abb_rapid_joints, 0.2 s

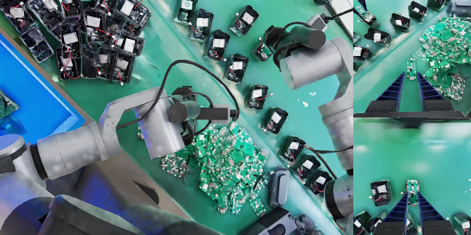R joints -67 -24 64 -55 -45 65 -20, 514 -130 48, 37 -12 -92, -31 -95 0, 25. L joints -5 21 -38 -113 24 61 110, 267 -18 37, 28 -54 -79, -89 -46 0, 37. Camera 150 326 956, 9 -32 -94, 43 -84 32
T_ROB_R: MoveAbsJ [-67.1,-23.5,64.3,-55.5,-44.8,65.4,-19.5], vmax, fine, tool0;
T_ROB_R: g_MoveTo 24.9;
T_ROB_L: MoveAbsJ [-5.1,21.0,-38.2,-112.8,24.0,61.3,110.2], vmax, fine, tool0;
T_ROB_L: g_MoveTo 37.3;

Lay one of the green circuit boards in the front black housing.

T_ROB_R: MoveAbsJ [-67.1,-23.3,64.2,-55.0,-45.3,65.5,-20.0], vmax, fine, tool0;
T_ROB_R: g_MoveTo 36.2;
T_ROB_L: g_MoveTo 36.1;
